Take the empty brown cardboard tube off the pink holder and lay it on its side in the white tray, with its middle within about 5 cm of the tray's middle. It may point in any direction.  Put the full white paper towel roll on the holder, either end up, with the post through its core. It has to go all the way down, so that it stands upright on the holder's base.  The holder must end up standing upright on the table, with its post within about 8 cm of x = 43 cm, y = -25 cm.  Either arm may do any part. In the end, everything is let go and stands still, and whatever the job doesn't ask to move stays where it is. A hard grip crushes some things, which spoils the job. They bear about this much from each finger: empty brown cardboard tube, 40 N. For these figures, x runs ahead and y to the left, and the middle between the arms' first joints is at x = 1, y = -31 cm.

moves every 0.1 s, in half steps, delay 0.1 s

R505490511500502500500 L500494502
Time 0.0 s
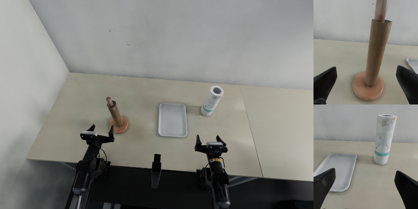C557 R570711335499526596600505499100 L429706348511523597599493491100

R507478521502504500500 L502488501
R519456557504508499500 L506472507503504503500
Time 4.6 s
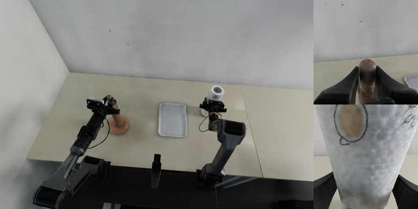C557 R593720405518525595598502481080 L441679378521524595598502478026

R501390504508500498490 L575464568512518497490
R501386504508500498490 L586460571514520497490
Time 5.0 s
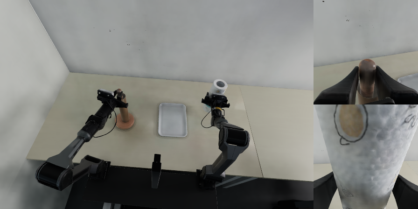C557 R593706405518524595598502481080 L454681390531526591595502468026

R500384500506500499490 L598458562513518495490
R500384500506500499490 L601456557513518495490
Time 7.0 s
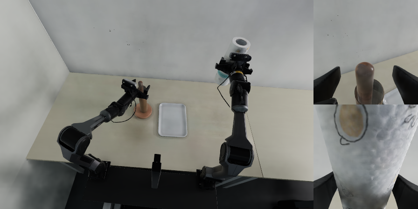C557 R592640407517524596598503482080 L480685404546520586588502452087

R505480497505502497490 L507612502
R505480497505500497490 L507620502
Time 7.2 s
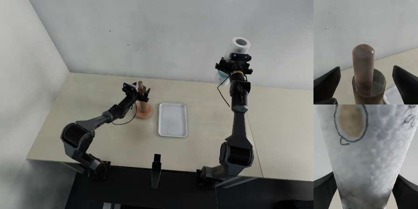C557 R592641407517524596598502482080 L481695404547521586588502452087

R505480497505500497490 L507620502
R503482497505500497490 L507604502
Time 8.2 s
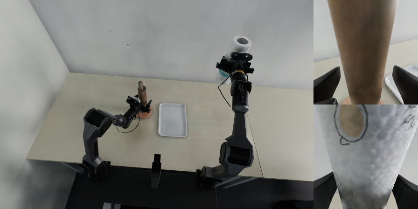C557 R593639407517522596598501482080 L483719405547520586588502452087

hold
hold
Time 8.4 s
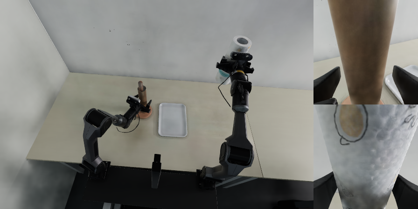C557 R593639407517522596598501482080 L482719405547520586588501452087

hold
hold
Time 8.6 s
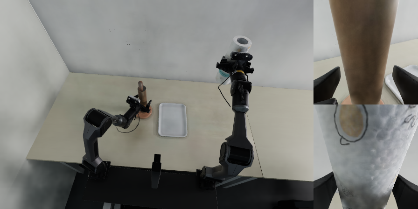C557 R593639407517522596598501482080 L482719405546520586588501452087

hold
L494500493500500500484
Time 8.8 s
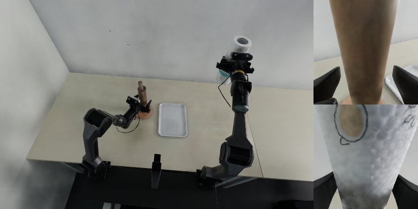C557 R593638407517522596598501482080 L482719405546520586588502452087

L488502485500500500485
L487502483502498500493
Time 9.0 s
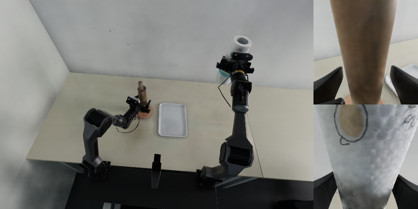C557 R593638407517521596598501482080 L482720403546521586588502452073

L488496486
L494488493503498497471
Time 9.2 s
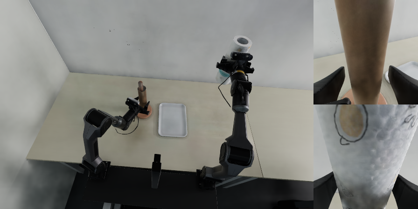C557 R593638407517521596598501482080 L481721402546521586588502453073

L498488499501500498471
L500486500501500498486
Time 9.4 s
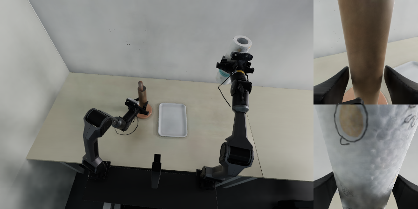C557 R593638407517521596598501482080 L480721402545521587588502453050

L500488500502500500495
L500488500502500500495
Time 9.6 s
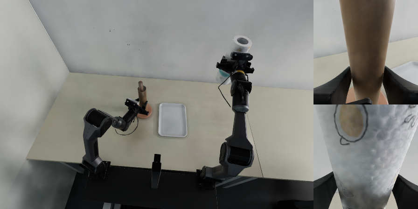C557 R593638407517521596598501482080 L480721402545521587588502453049

L500486500502500500495
L500480500502500500505
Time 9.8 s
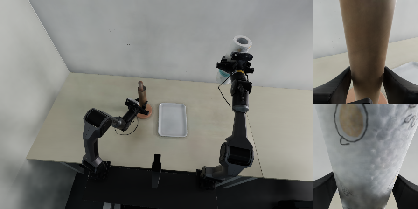C557 R593638407517521596598501482080 L480720402545520587588502453049

L500476500
L497454503
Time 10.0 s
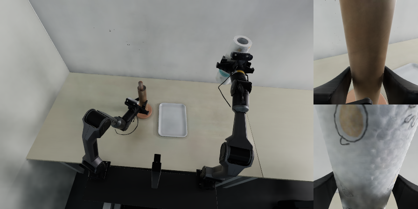C557 R593638407517521596598501482080 L480718402545520587588502453049

L493434506
L491408506
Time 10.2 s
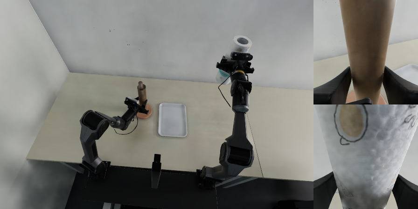C557 R593638407517521596598501482080 L480714401545521587588501453049

L494390508
L494384508
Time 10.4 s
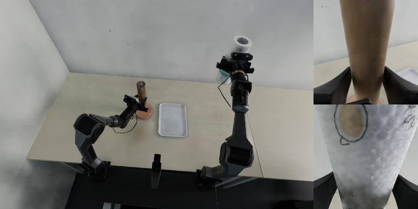C557 R593638407517521596598501482080 L479706401545520587588501453049

L497386505
L497386505
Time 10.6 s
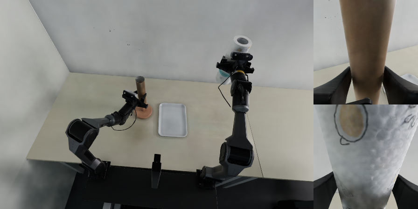C557 R593638407517521596598501482080 L479696402546520587588501453049

L497386503
L497384503
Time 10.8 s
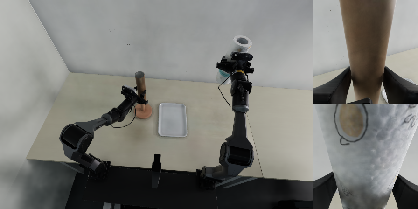C557 R593638407517521596598501482080 L479687402546520587588501453049

L497384503
L496384501
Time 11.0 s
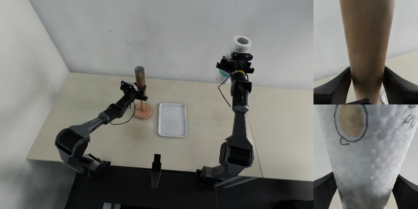C557 R593638407517521596598501482080 L479677402546520586588502452049

L494384501
L494384501
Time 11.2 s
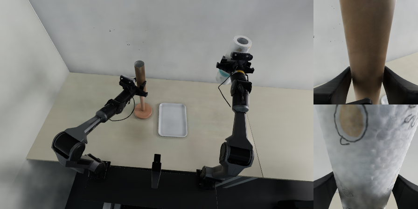C557 R593638407517521596598501482080 L480668402546520586588502452049

L494384501
L494384500
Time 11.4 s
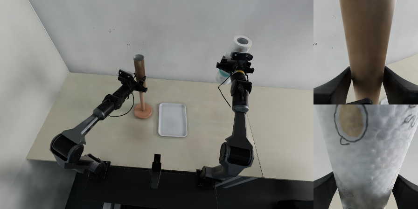C557 R593638407517521596598501482080 L480659402547520586588501452049

L492386500
L492402500
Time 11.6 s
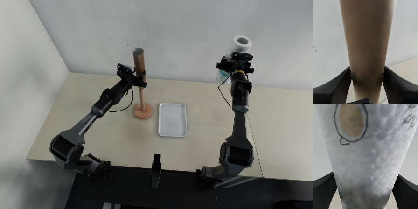C557 R593638407517521596598501482080 L479649402546520586588502452049

L494420500
L497456503
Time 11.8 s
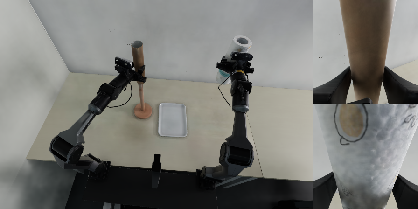C557 R593638407517521596598501482080 L479641401546519587588502453049

L498482507
L500498508
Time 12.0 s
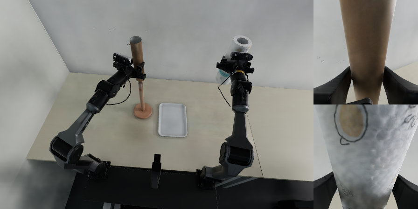C557 R593638407517521596598501482080 L478638401546518587588502453049

L501504510
L501502510
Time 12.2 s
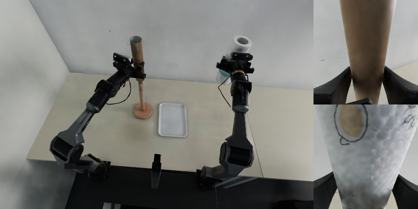C557 R593638407517521596598501482080 L478638401546519587588502453049

L500500508
L500500508
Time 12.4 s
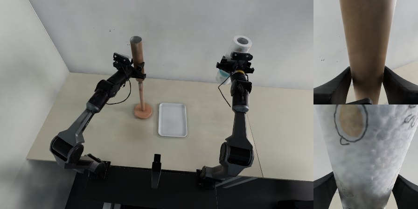C557 R593638407517521596598501482080 L479638401546519587588502453049

L500500506
L499500504
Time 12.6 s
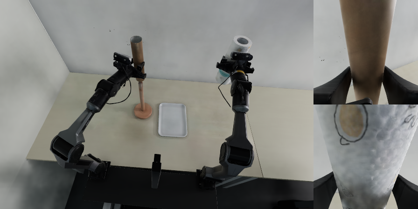C557 R593638407517521596598501482080 L479638402546520587588502453049

hold
hold
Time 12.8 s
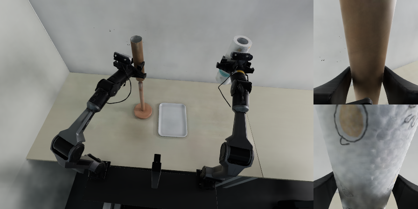C557 R593638407517521596598501482080 L479638402546520587588502453049

hold
L511500495493502498500
L522500488488502495500
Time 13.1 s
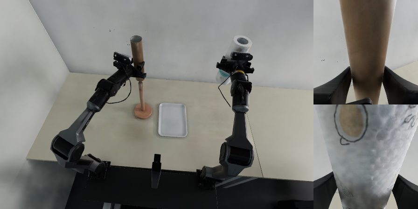C557 R593638407517521596598501482080 L479638402546520587588502453049

L550510471472502488500
L578520456459502484500
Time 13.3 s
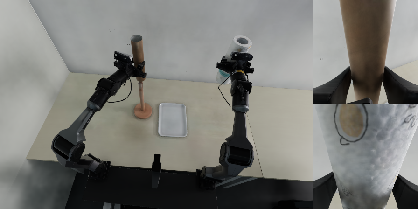C557 R593638407517521596598501482080 L482638401547524585588496452049

L598554446447500485500
L608584444438498485500
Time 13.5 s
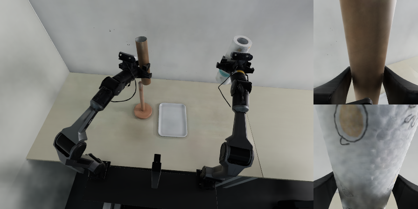C557 R593638407517521596598501482080 L490640396549533581587486453049

L610614445437498489500
L607628448438498491500
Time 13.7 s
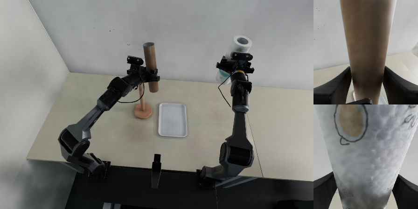C557 R593638407517521596598501482080 L499649392551545573586474457049

L599636450440496492500
L593638452438494493500
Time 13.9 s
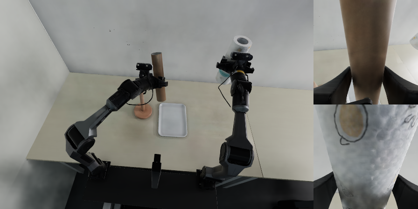C557 R593638407517521596598501482080 L508661388550556565586466462049

L586640458436488493500
L579642463435486496500
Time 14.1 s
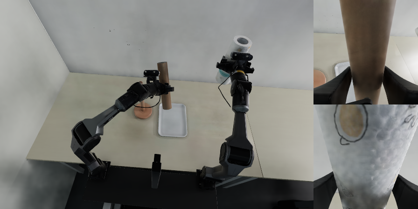C557 R593638407517521596598501482080 L515674384550566556587459471049

L566644475434480498500
L556644484434478498500
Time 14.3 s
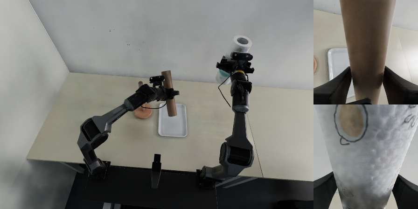C557 R593638407517521596598501482080 L521686383547576545588454485049

L545644497434474498500
L536642505434472500500
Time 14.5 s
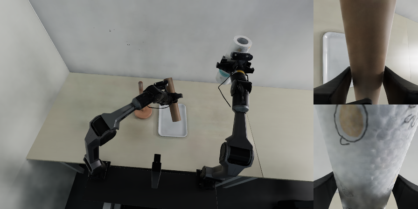C557 R593638407517521596598501482080 L526699381545583533588453499049

L526642512438472501500
L521642511442472500500
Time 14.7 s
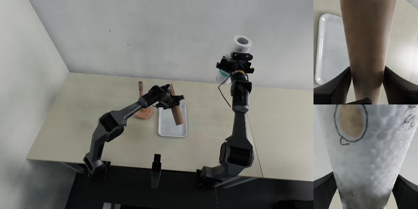C557 R593638407517521596598501482080 L528712383542588521588455515049

L518636508451476500500
L516632506459480500500
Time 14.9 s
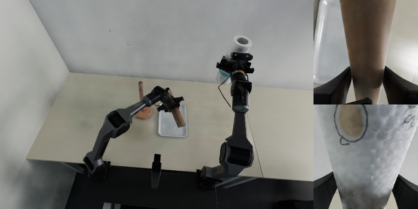C557 R593638407517521596598501482080 L530725384541591510586458528049

L511616501469486500500
L508600500477488500500
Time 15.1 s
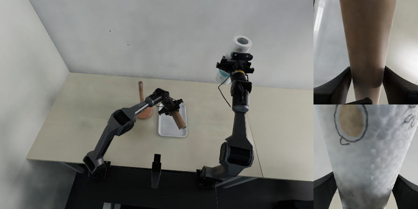C557 R593638407517521596598501482080 L530736384539592502585463536049

L506576500487492499500
L505562503493496498500
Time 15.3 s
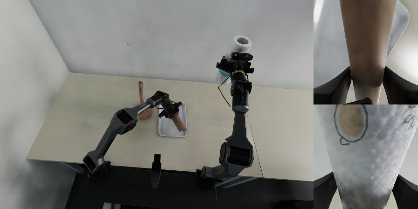C557 R593638407517521596598501482080 L531744384539592499584464541049

L502542501
L500532498
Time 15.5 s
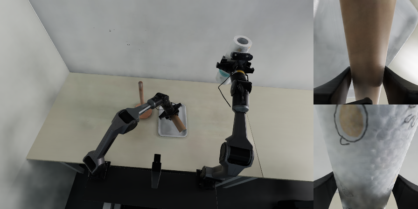C557 R593638407517521596598501482080 L532747384540591498584464541049

L497518497
L497510497
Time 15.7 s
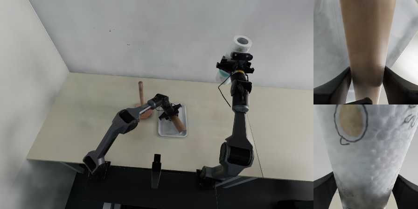C557 R593638407517521596598501482080 L532749384541591498583464542049

R497500503 L497504497500500502517
R495500503 L497502497500500502517
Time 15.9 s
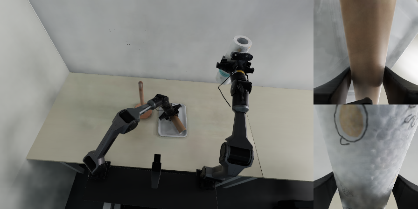C557 R593638407517521596598501482080 L532749384541591498583464541056

R470498514500494502490 L493486496504502501509
R446496524500488500490 L491470498510504499500
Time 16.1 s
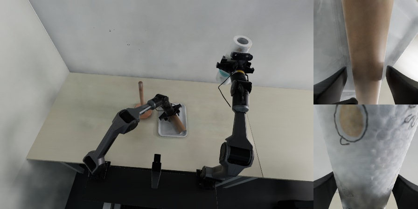C557 R592638407517521596598501482080 L531749384540591498583464542065

R410494535500478500490 L479428499524512496534
R385498543498472500490 L471388501537518491534
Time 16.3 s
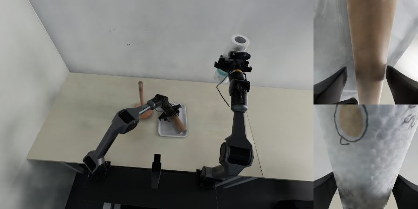C557 R586637409512520597599501488080 L530747384541591500584463539080

R369502545496470501490 L458358496549524490519
R360506543496468501490 L450346490555528490500
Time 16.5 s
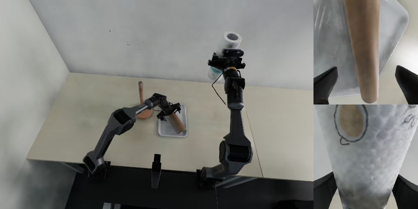C557 R575636413503520598600501496080 L527735383544589508585456529099

R356506534496468501490 L437348479560528491500
R355504528496468501490 L427354473562530493500
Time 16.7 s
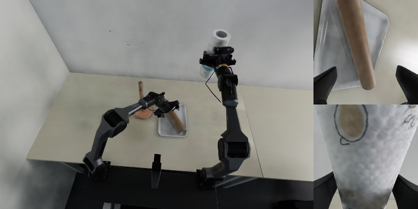C557 R564635416494520598600501506080 L522722382548586518585449515099

R350504519496468499490 L414364468563526496500
R347506514496468499490 L403372469565524498500
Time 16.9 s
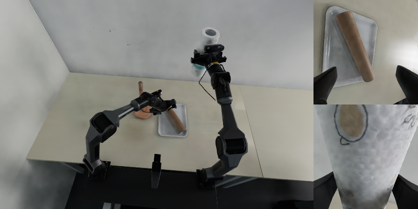C557 R551635417485520597599501515080 L516711379552581528584446500099

R346508504496468499490 L387386471566518500500
R345508498496468499490 L376398474566516502500
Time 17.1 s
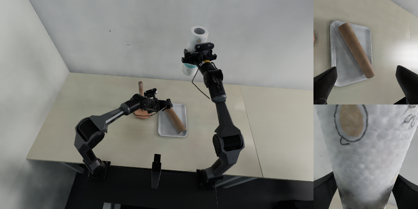C557 R538635418476520595597501524080 L507701376554574539583447485099

R345510490496468499490 L365414472567510506500
R343510482496468499490 L360424469570508507500
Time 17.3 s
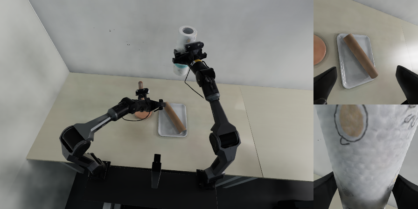C557 R526635417467520592594501533080 L496693374556567549583451473099

R343510474496468499490 L359438463571504511500
R341512466498468499490 L359450457571502513500
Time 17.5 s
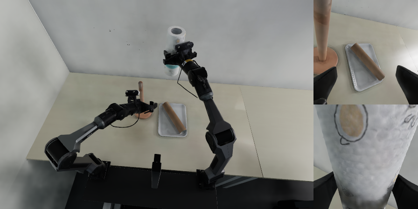C557 R513635415459520589591502542080 L484687371555557561583458463099

R347512458498468499490 L368468451570498517500
R352512453498470499490 L375480445569496520500
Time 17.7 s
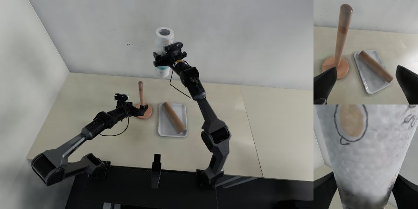C557 R500635412451520585587502550080 L472684367553547571585470457099

R373510454498474499490 L396492446563496521500
R390510458498478499490 L411502448559496522500
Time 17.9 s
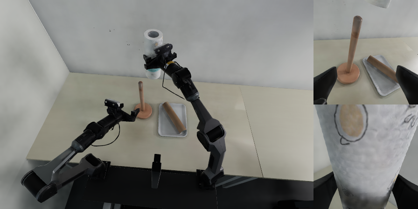C557 R488635407444520580582501557080 L463683362550536579587483454099

R419510467496484499490 L438504460546496517500
R440510476496488499490 L457506470534498514500
